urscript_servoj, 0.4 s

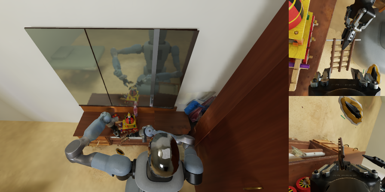R joints -13 75 -49 91 -60 24 -26, 358 282 117, 4 82 -56, -29 55 78, 12. L joints -15 -13 59 -93 -22 28 80, 357 354 147, -18 -33 -92, -94 -22 27, 51. Camera -124 76 1340, 66 2 -75, 3 -100 0
servoj([-0.2296, 1.3044, -0.8551, 1.5951, -1.0477, 0.4169, -0.4556]) # right
rq_move(225) # right
servoj([-0.2662, -0.2298, 1.0270, -1.6182, -0.3896, 0.4800, 1.3881]) # left
rq_move(130) # left

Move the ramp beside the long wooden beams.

servoj([-0.1160, 1.2776, -0.9603, 1.6672, -1.3217, 0.4965, -0.3856]) # right
rq_move(255) # right
servoj([-0.2421, -0.2626, 1.0244, -1.5183, -0.4965, 0.5156, 1.4104]) # left
rq_move(200) # left
